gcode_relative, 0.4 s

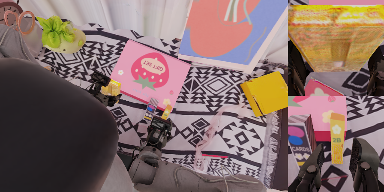R 303 -127 112, 87 12 -48, 14 -99 0, 37. L 299 137 83, 70 0 -71, 8 -99 8, 86. Camera 182 -94 1009, 18 10 -98, 52 -86 1

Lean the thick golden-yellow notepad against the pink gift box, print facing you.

T1 G91 G1 X0.0 Y0.0 Z0.0 A0.0 B0.0 C0.0 S37.7
T2 G91 G1 X-0.7 Y-2.2 Z-4.0 A0.3 B-0.2 C2.0 S44.9
